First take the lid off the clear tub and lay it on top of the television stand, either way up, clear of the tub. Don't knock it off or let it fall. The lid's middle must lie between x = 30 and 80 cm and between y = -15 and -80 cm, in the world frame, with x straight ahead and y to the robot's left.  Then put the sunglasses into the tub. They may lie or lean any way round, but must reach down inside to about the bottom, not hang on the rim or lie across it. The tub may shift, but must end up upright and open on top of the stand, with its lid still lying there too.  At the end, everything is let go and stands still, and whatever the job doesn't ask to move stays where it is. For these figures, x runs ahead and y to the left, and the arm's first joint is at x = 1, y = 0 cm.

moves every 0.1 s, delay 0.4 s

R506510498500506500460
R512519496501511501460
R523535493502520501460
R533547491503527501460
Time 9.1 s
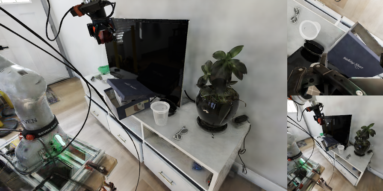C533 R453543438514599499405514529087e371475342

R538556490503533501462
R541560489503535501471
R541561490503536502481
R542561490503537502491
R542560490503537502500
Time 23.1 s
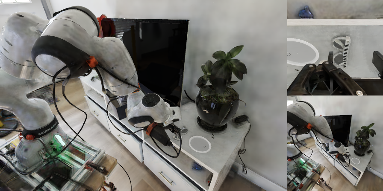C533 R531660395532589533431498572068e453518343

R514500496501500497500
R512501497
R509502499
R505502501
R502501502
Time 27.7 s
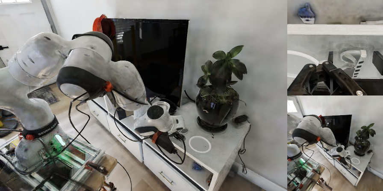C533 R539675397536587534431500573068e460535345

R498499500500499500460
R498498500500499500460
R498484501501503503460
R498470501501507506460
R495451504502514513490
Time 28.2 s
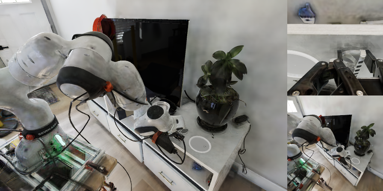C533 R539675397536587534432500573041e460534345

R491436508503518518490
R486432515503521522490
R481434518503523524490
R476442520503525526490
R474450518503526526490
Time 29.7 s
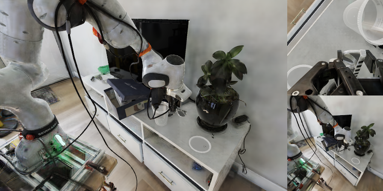C533 R530633412500595531511469594041e443497367

R483480530505526525490
R483483531505526525490
R483484531505526525490
R483484532505526525490
R485485530505524524490
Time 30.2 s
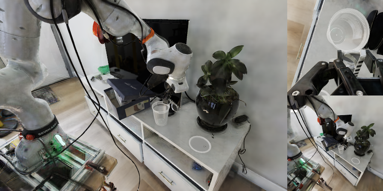C533 R524621422485591539551473582041e439493370

R486486528504523522490
R490488522504518518490
R492490517503514515490
R495493511503508510490
R497494506502504507490
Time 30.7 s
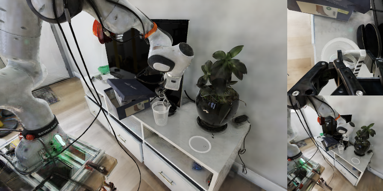C533 R518616433475582551580488558041e439493372

R498496504502502505490
R498496503502501504490
R499496503502500503490
R499496502502500503490
R500497502
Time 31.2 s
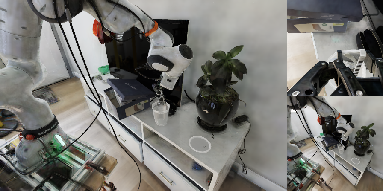C533 R516614438473578556589498546041e439493372

hold
hold
R501502500
R501503500
R501502500
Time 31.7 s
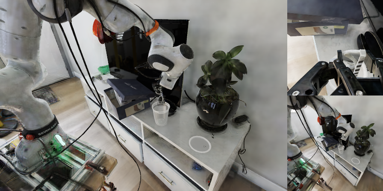C533 R515612438471577557589500545041e439493372

hold
hold
hold
hold
hold
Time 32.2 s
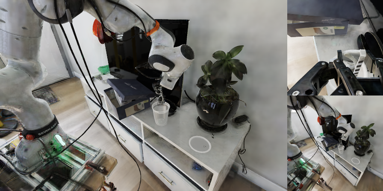C533 R515613439471576558589500545041e440494372

R500513500
R500527500
R500546500
R502561500
R504569501
R505571502500498497490
R506560503500498497490
R507549504500498496490
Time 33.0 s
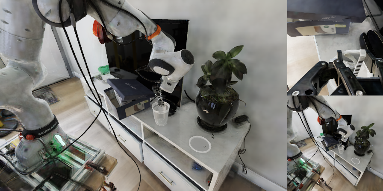C533 R514619438470576558590502544041e442497372

R508538504500499496490
R508530503500499496490
R507520502500499496490
R506512501500499496490
R505506501500499496490
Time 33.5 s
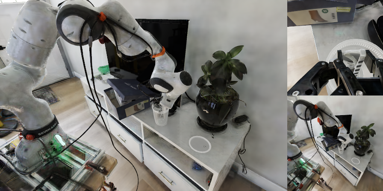C533 R514641438469575558589503545041e451509373

R505503501500498496490
R504503501499498496490
R503503501499498496490
R502504501499499497490
R501503500
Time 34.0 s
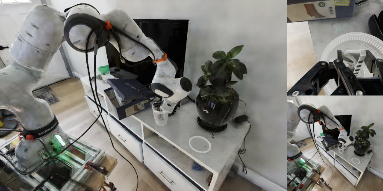C533 R514646438469575558590503544041e454513373

R500502499
hold
hold
hold
hold
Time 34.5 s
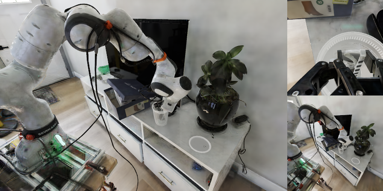C533 R516647439470576557589500545041e454513374

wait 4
R498499500500500500514
R499499500500500500512
R499498500500500500512
R499497500500500500506
R500486498
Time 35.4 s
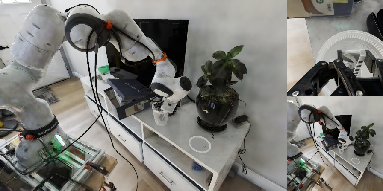C533 R516648438471577557589500545041e454513375

R502474496
R504455490498500498500
R505438484495500498500
R504431478491500497500
R501431473487500497500
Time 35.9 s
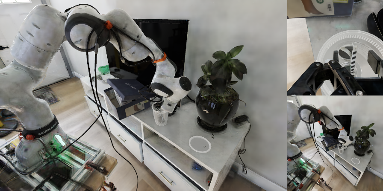C533 R516647438471577557589500545053e453512374

R497444474486499497500
R494457478486499498500
R491475484489500500500
R489488488492500502500
R490496490494500503500
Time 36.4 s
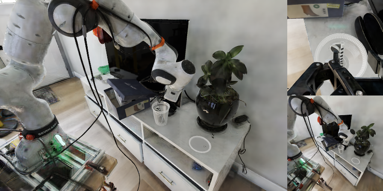C533 R522629434477581554589496545053e447502374

R491499491495500503500
R493499492496500503500
R494498493496499502500
R495496495497499502500
R496496497
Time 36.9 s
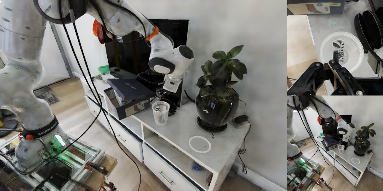C533 R522620431479585548589496545053e440495375

R498496499
R499498500
hold
hold
hold
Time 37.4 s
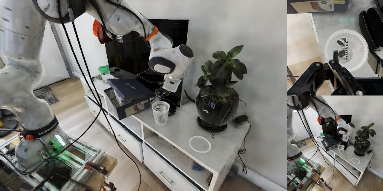C533 R520620429477586545589500546053e440495375

hold
hold
hold
hold
hold
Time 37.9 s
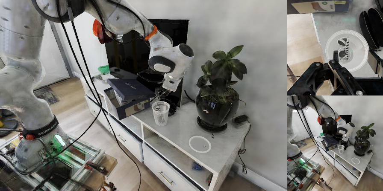C533 R520620429477586545589500546053e440494375

hold
hold
hold
hold
hold
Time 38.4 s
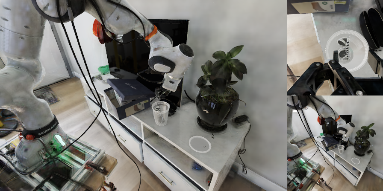C533 R520620429477586545589500546053e440494375

hold
hold
hold
hold
hold
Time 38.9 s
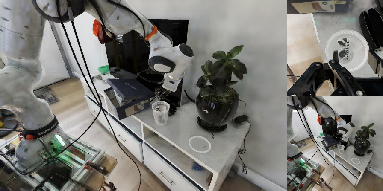C533 R520620429477586545589500546053e440494375

done
